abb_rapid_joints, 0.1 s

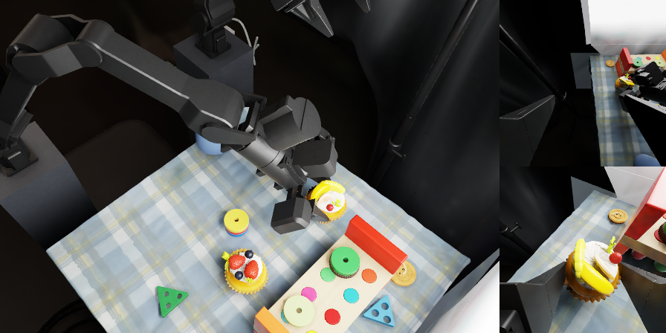R joints 35 130 98 -13 0 0, 490 96 61, 58 41 -70, 58 -82 0, 60. L joints 0 71 74 -45 -1 0, 354 252 269, 75 1 -66, 1 -100 -1, 86. Camera 673 -241 673, -42 39 -82, 67 74 0
T_ROB_R: MoveAbsJ [35.3,129.7,98.2,-13.0,0.4,-0.2], vmax, fine, tool0;
T_ROB_R: g_MoveTo 59.7;
T_ROB_L: MoveAbsJ [-0.3,71.1,74.2,-44.7,-0.8,-0.1], vmax, fine, tool0;
T_ROB_L: g_MoveTo 86.0;

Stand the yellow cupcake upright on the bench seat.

T_ROB_R: MoveAbsJ [32.3,119.9,89.6,-14.1,3.4,2.9], vmax, fine, tool0;
T_ROB_R: g_MoveTo 53.2;
